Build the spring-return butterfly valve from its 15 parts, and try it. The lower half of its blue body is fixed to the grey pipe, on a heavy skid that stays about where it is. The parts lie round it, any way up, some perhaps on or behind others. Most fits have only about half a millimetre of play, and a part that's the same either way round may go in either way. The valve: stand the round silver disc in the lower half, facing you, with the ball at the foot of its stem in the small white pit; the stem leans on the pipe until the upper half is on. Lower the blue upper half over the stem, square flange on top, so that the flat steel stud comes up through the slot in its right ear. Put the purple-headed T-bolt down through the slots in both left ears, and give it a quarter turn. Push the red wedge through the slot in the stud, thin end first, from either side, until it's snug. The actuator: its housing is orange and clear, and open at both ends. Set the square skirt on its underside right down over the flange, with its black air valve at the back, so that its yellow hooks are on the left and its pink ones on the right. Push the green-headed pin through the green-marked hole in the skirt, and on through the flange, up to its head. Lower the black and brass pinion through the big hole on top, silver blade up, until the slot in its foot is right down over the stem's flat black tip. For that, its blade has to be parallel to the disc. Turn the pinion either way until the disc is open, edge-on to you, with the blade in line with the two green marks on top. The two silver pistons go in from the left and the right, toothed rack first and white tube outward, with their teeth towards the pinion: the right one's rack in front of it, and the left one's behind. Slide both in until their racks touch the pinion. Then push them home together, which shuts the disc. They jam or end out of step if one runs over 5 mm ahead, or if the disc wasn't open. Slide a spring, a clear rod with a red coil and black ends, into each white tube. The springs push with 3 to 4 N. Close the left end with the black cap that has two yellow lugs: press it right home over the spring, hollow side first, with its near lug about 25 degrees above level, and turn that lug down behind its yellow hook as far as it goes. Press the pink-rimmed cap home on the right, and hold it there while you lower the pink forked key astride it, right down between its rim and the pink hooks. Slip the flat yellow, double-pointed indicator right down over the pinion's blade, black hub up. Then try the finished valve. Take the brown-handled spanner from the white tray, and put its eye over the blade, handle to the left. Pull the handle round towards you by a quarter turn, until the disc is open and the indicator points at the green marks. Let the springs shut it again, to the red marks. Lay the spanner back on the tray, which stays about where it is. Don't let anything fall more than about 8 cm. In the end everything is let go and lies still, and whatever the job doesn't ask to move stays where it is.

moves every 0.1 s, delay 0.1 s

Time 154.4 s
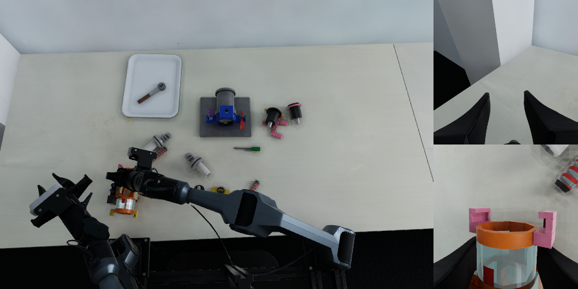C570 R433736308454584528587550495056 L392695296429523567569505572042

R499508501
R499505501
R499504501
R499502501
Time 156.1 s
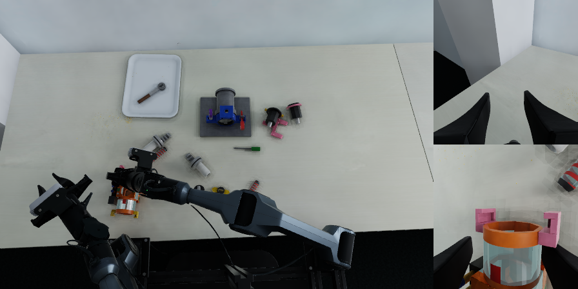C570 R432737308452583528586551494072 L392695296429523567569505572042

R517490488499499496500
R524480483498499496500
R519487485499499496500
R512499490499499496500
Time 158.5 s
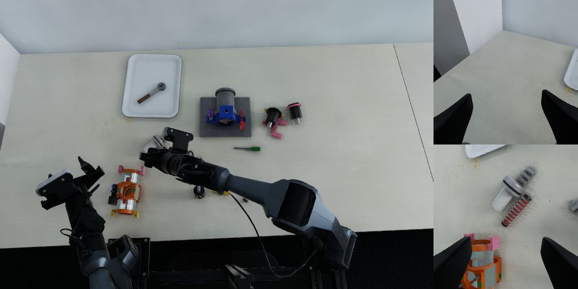C570 R464717320457582539587548494073 L404699308452541578585497553083

R546474515509502503500 L544522516480516486500
R546476512509501503500 L544524509477514488500
R556478508510500503500 L547531500470514492500
R571478506511499502500 L552537493464516494500
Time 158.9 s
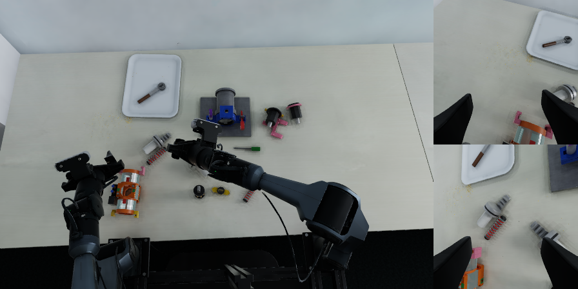C570 R483710325458578547587549496073 L420706315480565573594491534083

R576479505514497501500 L546541480462515502500
R575479503517494500500 L540541471462514508500
R575479500523491498500 L529535468466513518500
R574478499528488496500 L519528468470512526500
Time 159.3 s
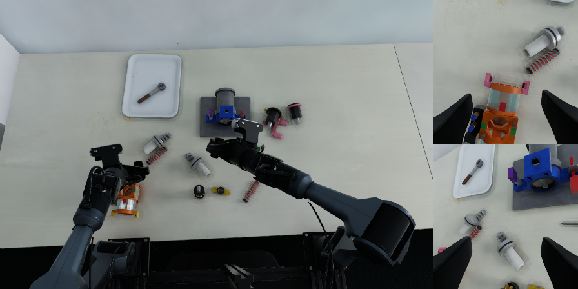C570 R510705326457571556587549505073 L437720310491590542599502517083

R573478493533487493500 L509516478481511531500
R571479487537487490500 L503506487490510533500
R562483480538489487500 L500499497498508529500
R554485477538492485500 L499495503502507525500
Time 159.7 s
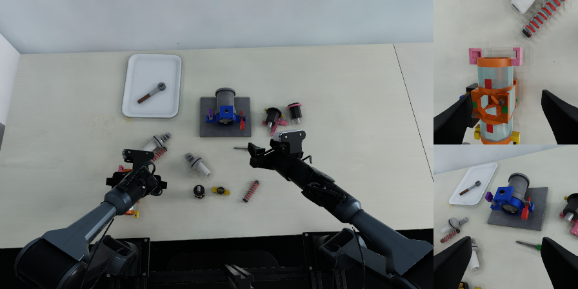C570 R536700324454553571588535531073 L442726303468592525594533498083

R541488479533495487500 L495501506503504516500
R531490481528497488500 L491507507502501509500
R519491485522498491500 L491506505501500505500
R513492488517498492500 L494505502500500503500
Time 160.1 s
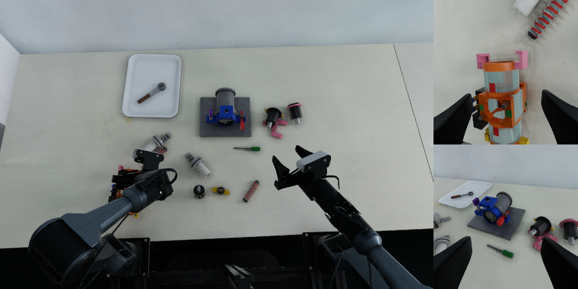C570 R551699317456534583590510544073 L442727304456585528588547494083

R506492494511499496500 L495502500500500503500
R502492498506499500500 L495502500500499503500
R499493499504498500500 L495502499499499503500
R499493500503499502500 L495501499499499503500
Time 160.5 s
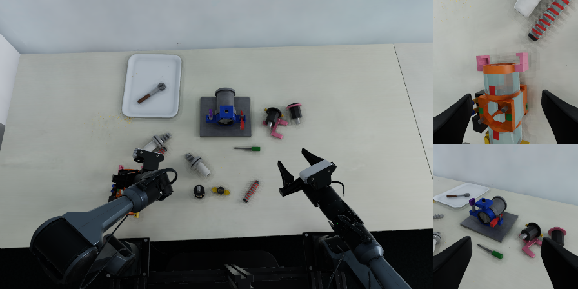C570 R554698315457528586589500545073 L442727305456585529588548494083

R497494500503499502500 L496501499
R498494500502499502500 L496500499
R499495500 L497500499
R498497500 L497499499
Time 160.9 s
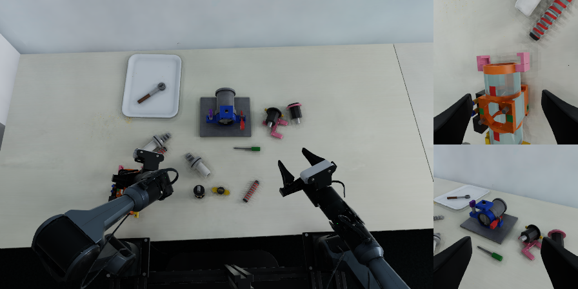C570 R554697315457527586589500545073 L441728305455584529587549493083

R499498500
hold
hold
hold
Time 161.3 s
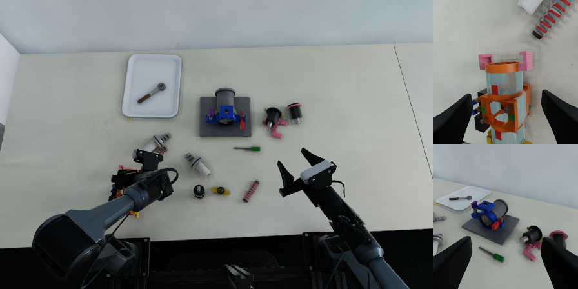C570 R554697315456526586589500546073 L441728305454584528586550494083

hold
L494509503
L490516505502500500500
L490519506
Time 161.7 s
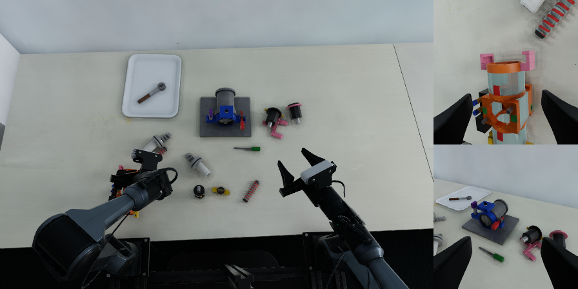C570 R554697315456526586589500546073 L439729305453584528586551494083

L493518507
L496516507
L497514506
L498512505
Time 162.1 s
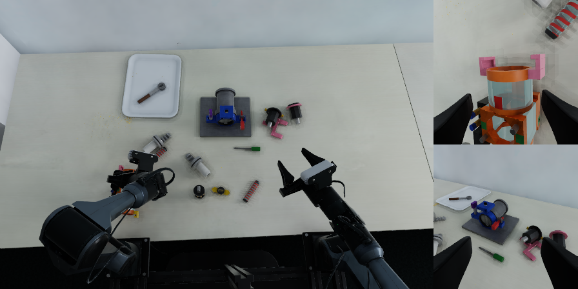C570 R554697315456526586589500546073 L435734306452583529586551495083

L499510504
L500509504
L500509504
L499509504
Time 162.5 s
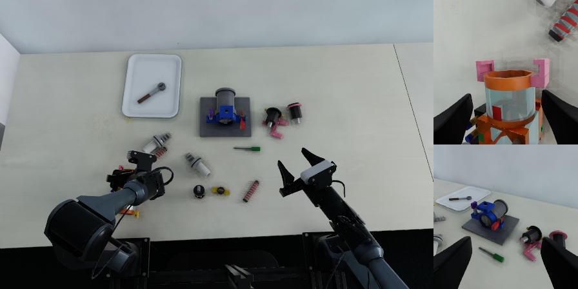C570 R554697315456526586589500546073 L434737307452583529586551495083

L500508503
L501505501
L502503501
L502502500
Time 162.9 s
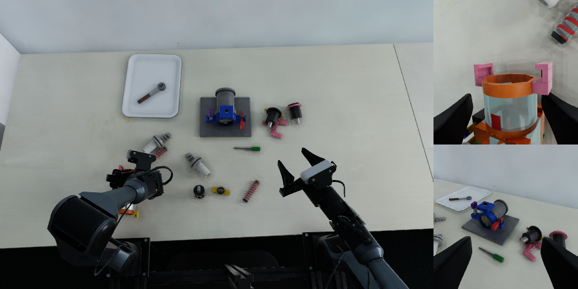C570 R554697315456526586589500546073 L433739308452583529586551495083

L503502500
L503502500
L503502500
L502502500
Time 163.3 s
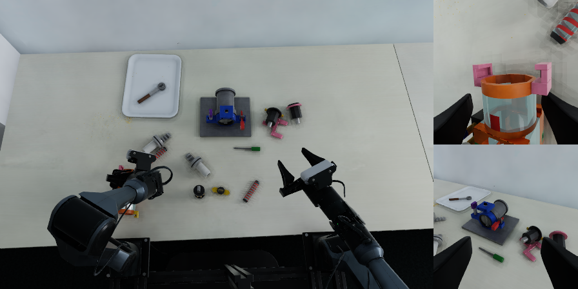C570 R554697315456526586589500546073 L433739308453583529586550495083

hold
hold
hold
hold
L500500500500499500460
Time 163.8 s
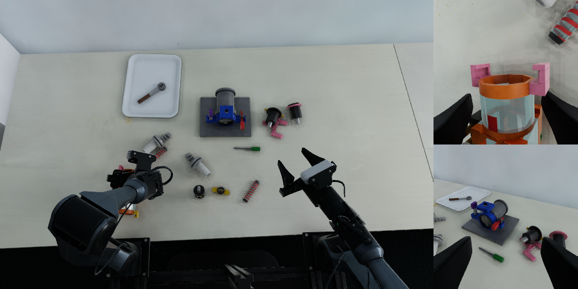C570 R554697315456526586589500546073 L433739308453584529587550495083

L500500500500499500460
L500499500500500500460
L500500500500499500460
L500500500500499500460
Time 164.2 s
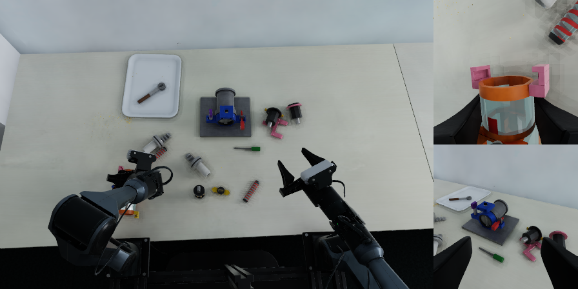C570 R554697315456526586589500546073 L433739308453583529586550495056

L500500499500499500460
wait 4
L500489500
L500478500500500500490
L511469510499507499490
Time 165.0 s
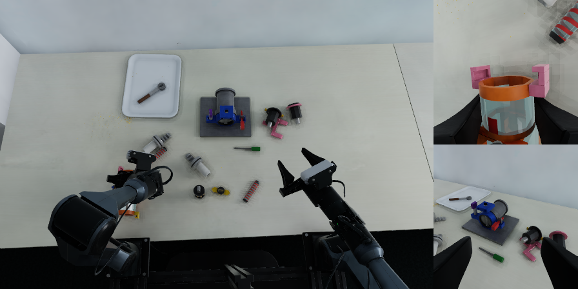C570 R554697315456526586589500546073 L434739307454584528587549497056

L521462521498515499490
L540462535498525498490
L554463542497532496490
L563463544498537495490
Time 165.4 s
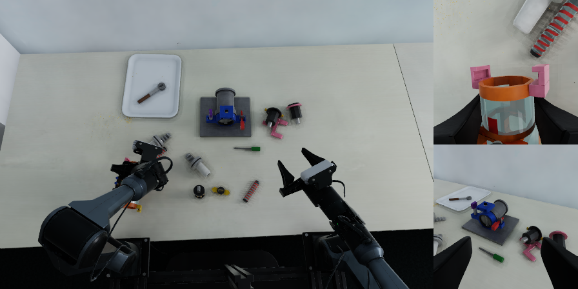C570 R554697315456526586589500546073 L442730314461587531587545483056

L566463543499539496490
L567464540501539497490
L569464539503539497490
L571465539505539497490
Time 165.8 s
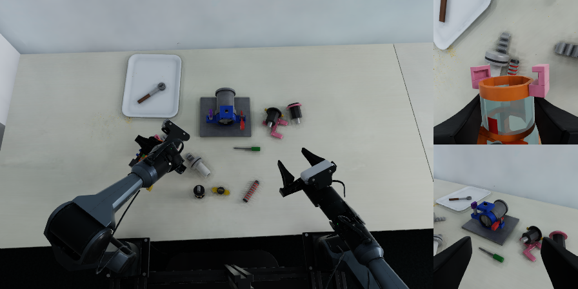C570 R554697315456526586589500546073 L462721328481590540577539449056

L573465540507539497490
L575466541509538497490
L576466542512537496490
L577466542514537496490
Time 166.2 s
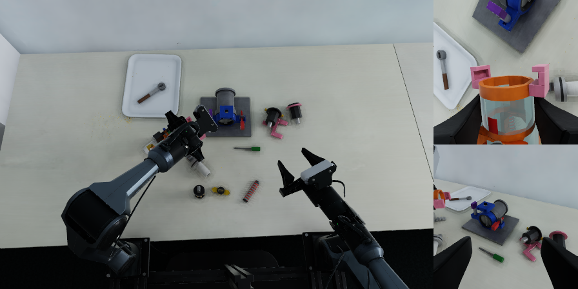C570 R554697315456526586589500546073 L484714340500589545554538425056

L578465541516537497490
L575463538518535497490
L572462534519532497490
L561466528518527496490
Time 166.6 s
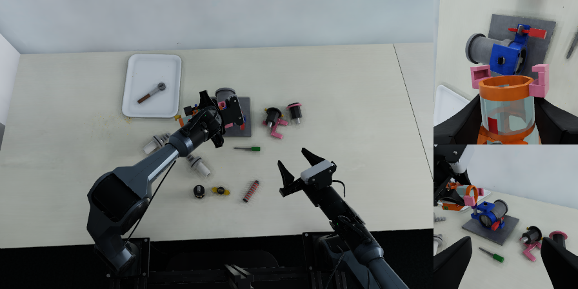C570 R554697315456526586589500546073 L506711352518585550525545414056

L552469523517523496490
L534479516514515496490
L520485512511509496490
L513485508509505496490
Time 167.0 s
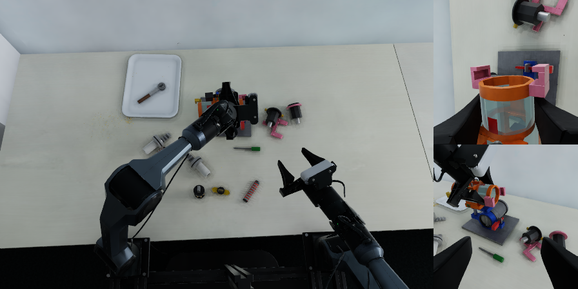C570 R554697315456526586589500546073 L518710358530580552508553415056

L509483507508504497490
L508478507508504497490
L508478506507504497490
L508478506507504497490
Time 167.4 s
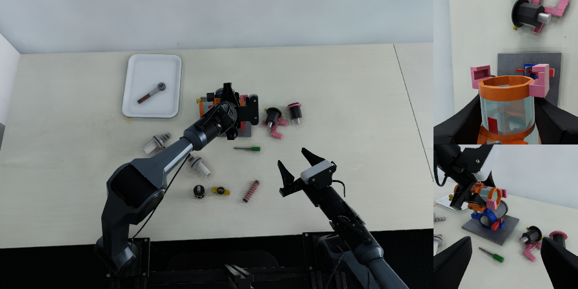C570 R554697315456526586589500546073 L519712358530579553507553416056

L508478506507504497490
L507479505507503497490
L506481505506502497490
L504483503505502498490
L503487502503501498490
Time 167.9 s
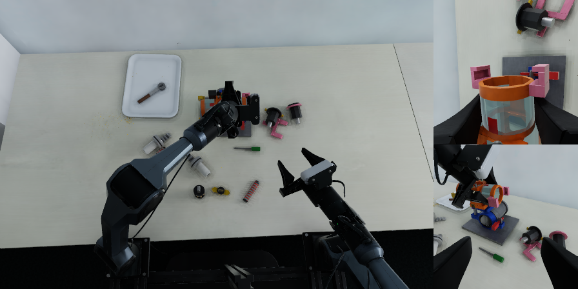C570 R554697315456526586589500546073 L521709359532577555506556418056

L501493501
L500497500
hold
hold
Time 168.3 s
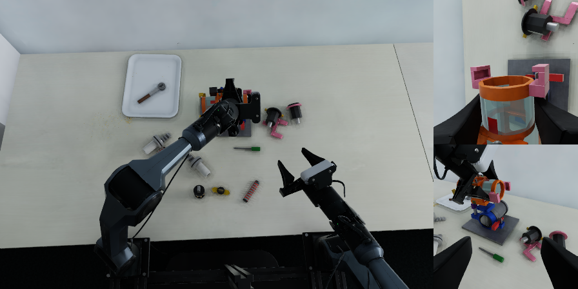C570 R554697315456526586589500546073 L521707360534575557506558419056

hold
L499503500
L499505500
L499507500500501501490
L499510499
L499511499
L498513499499501502490
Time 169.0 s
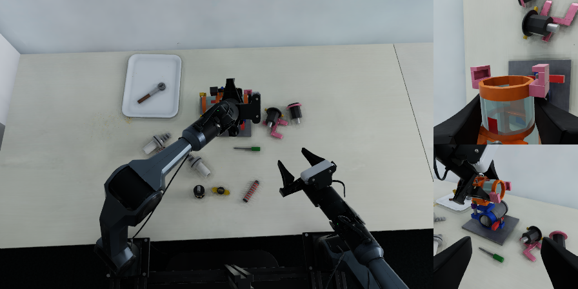C570 R554697315456526586589500546073 L522707360535574557506559419056

L499514499
L499515499
L498514499
L498514499
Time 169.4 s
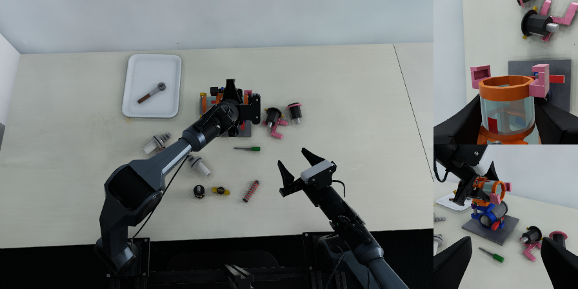C570 R554697315456526586589500546073 L522707360535574557505560420056

L498513499
L498512499
L498512499
L498512499
L498511499
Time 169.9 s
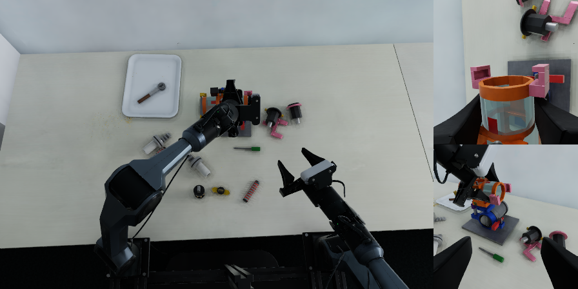C570 R554697315456526586589500546073 L522708360535574557504559420056

L498507500
L499503500
hold
hold
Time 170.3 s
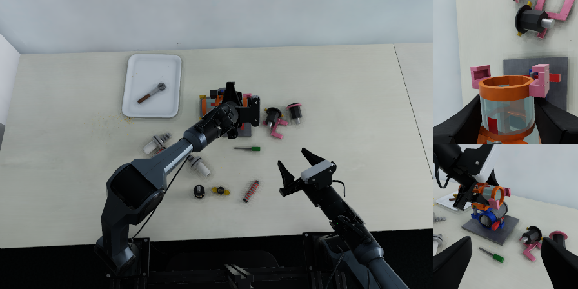C570 R554697315456526586589500546073 L521711359534576556504558419056

hold
L503499500
L506499500500501499490
L506499500
L508498500
L510496500
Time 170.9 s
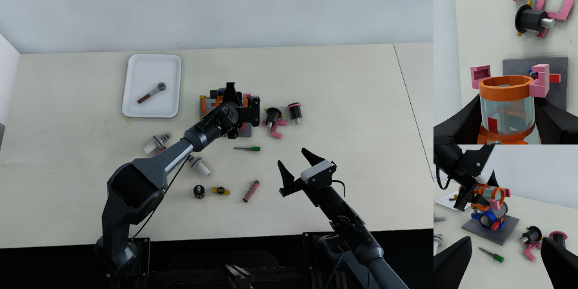C570 R554697315456526586589500546073 L521711360534576556504558419056

L508497501
L505497502
L504497503
L504496503
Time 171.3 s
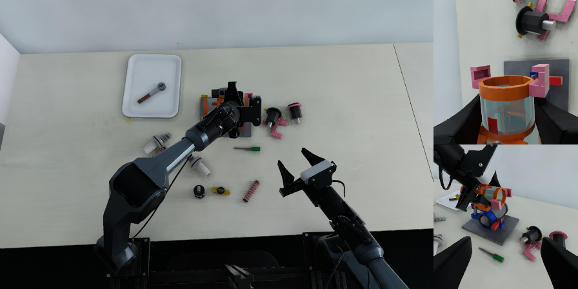C570 R554697315456526586589500546073 L522711360534576556503558419056

L504497503499500500490
L504497503498500501490
L504498503498500502490
L504498503498501502490
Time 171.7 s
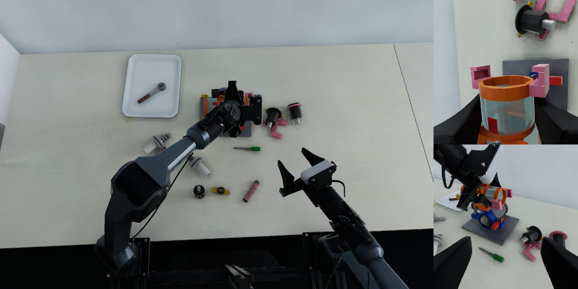C570 R554697315456526586589500546073 L522712361533577554503556418056

L504498503498501503490
L503499503497501504490
L503499503497501504490
L503500502497501504490
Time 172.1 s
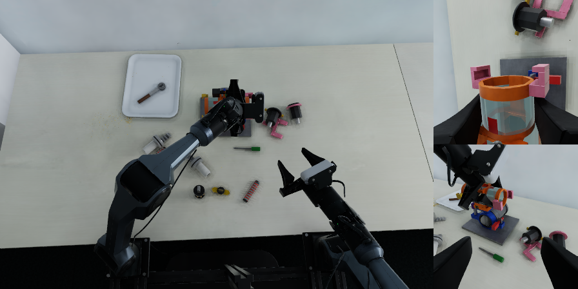C570 R554697315456526586589500546073 L523712361529581551502553415056

L501502501497501503490
L500504500497501503490
L499506500497501502490
L498507499497500502490
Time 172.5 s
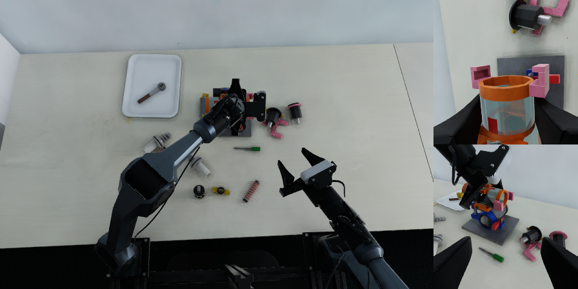C570 R554697315456526586589500546073 L523714361527583548499551414056

L498507499
L498506500
L498504500
L498503500
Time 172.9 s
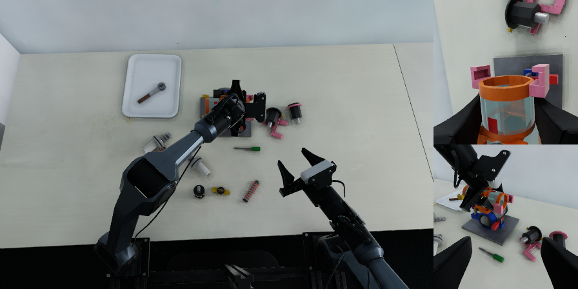C570 R554697315456526586589500546073 L523715361526584547499549413056

L498503500
L498503500
L499502499
L499502499
L499502499
L499502499
L499501499499500501518
L499501498499500501518
L499497495499501501515
L498496491
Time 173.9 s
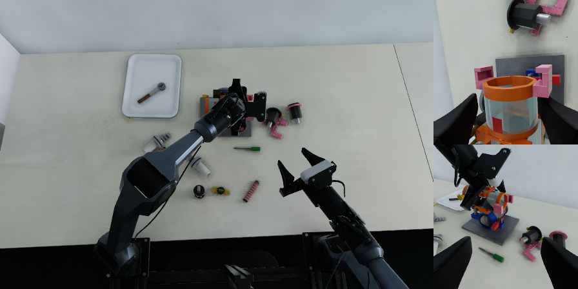C570 R554697315456526586589500546073 L523715362527584548498550414072

L492482483
L487469476
L490476479
L496490485
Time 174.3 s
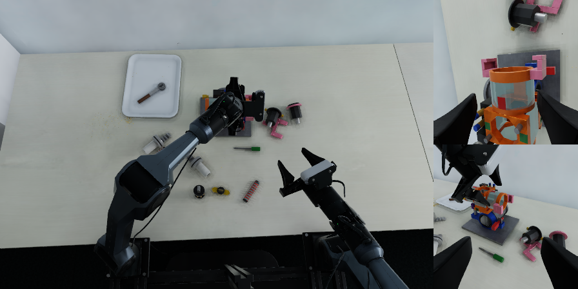C570 R554697315456526586589500546073 L521707359527583548498551414073

L499503489497500501500
L499508491497500502500
L500508491497500502500
L500507492497500501500
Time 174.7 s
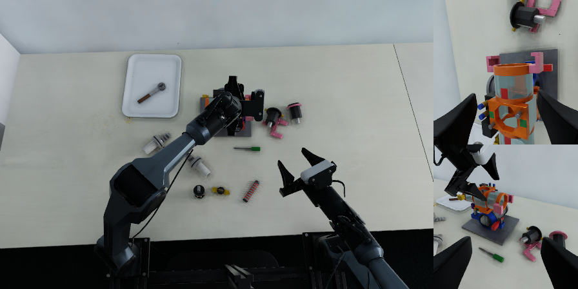C570 R554697315456526586589500546073 L520704357527583548498551414073

L500505493
L500503496
hold
hold
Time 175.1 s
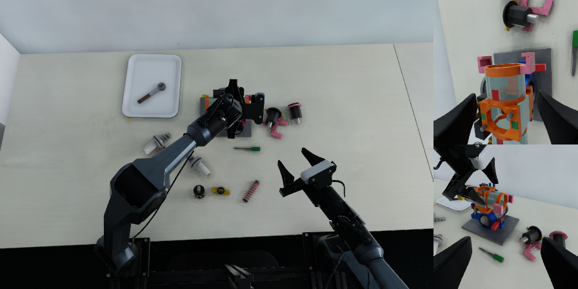C570 R554697315456526586589500546073 L520706356526585546497549413073

hold
hold
hold
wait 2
R504499507497504502470 L495493495500498495500
